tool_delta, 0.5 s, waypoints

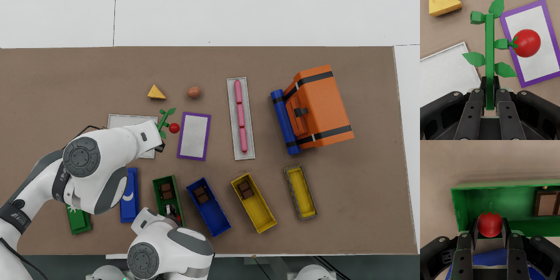R -125 819 -177, 2 100 0, -19 1 98, 35. L -190 731 103, 12 96 24, 90 0 -43, 11. Camera 870, -1 99 12, 100 1 0

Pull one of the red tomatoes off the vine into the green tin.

R511503521499502502465 L500500500500500500489
